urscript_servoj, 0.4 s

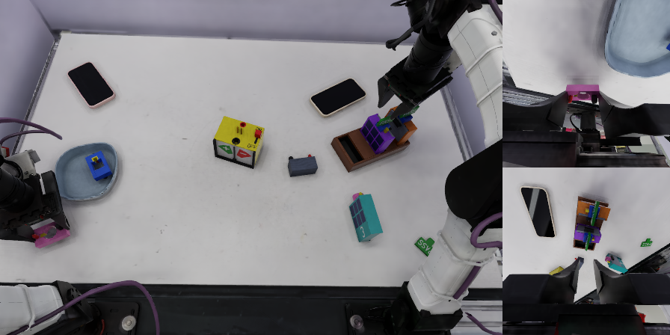R joints 2 118 121 -86 12 56, 397 -296 175, 14 -19 -97, -82 -57 0, 32. L joints 29 86 49 -53 1 3, 173 403 39, 0 -1 -100, 43 -90 1, 62. Camera -2 8 698, 44 -3 -90, 0 -100 3
servoj([0.0352, 2.0540, 2.1044, -1.4967, 0.2061, 0.9858]) # right
rq_move(169) # right
servoj([0.5110, 1.5030, 0.8594, -0.9324, 0.0145, 0.0586]) # left
rq_move(89) # left

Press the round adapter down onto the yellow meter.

servoj([0.0676, 1.9902, 2.0669, -1.4574, -0.2354, 0.3006]) # right
rq_move(143) # right
servoj([0.3131, 1.0607, 0.8561, -0.9910, 0.2660, -0.3756]) # left
rq_move(200) # left
